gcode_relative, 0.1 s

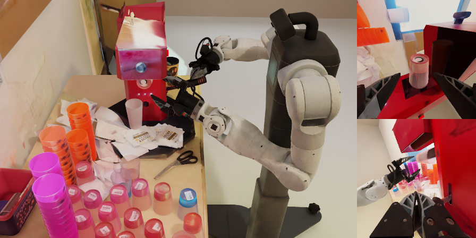R 316 -250 248, 55 83 -13, 80 -56 -22, 0. L 443 -88 303, 87 -36 33, -37 -7 93, 79. Camera 325 980 965, 3 -80 -60, -100 -4 0

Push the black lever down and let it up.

T1 G91 G1 X-2.2 Y-0.2 Z-5.0 A0.0 B-0.8 C0.1 S0.0
T2 G91 G1 X0.0 Y0.0 Z0.0 A0.0 B0.0 C0.0 S79.6
